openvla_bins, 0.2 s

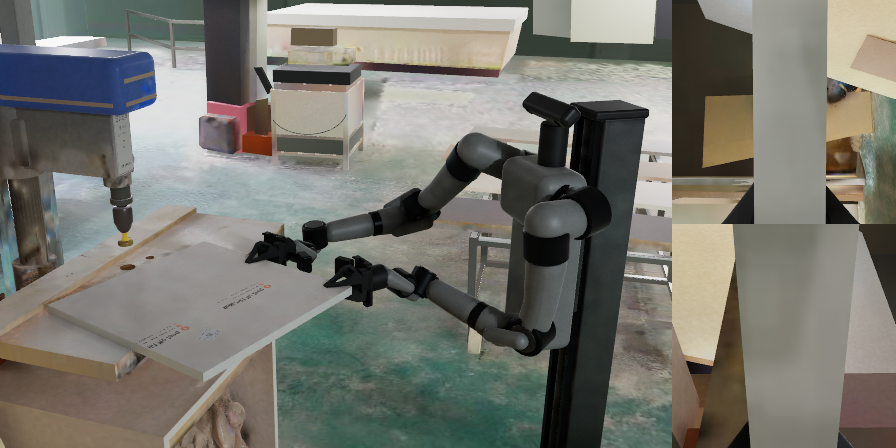R -198 95 1806, -61 27 -75, 0 -94 -34, 18. L -14 141 1682, -86 19 -47, 1 94 35, 18. Base. Camera 718, 0 -94 -34

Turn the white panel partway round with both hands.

123 127 128 127 126 129 0 126 126 132 128 125 128 0 128 128 128
